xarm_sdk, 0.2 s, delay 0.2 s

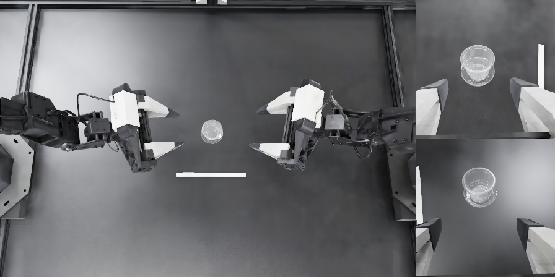R 77 -96 89, 18 84 -51, 98 -21 1, 65. L 78 73 85, 18 -88 -44, -98 -20 -1, 54. Camera -151 7 812, 28 0 -96, 0 -100 0
right.set_servo_cartesian([77.4, -96.4, 88.6, 179.4, -59.0, 78.6])
right.set_gripper_position(834)
left.set_servo_cartesian([77.5, 72.6, 84.5, -179.3, -63.8, -79.2])
left.set_gripper_position(694)

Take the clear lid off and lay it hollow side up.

right.set_gripper_position(845)
left.set_servo_cartesian([76.1, 81.6, 86.9, -179.6, -63.1, -78.6])
left.set_gripper_position(701)
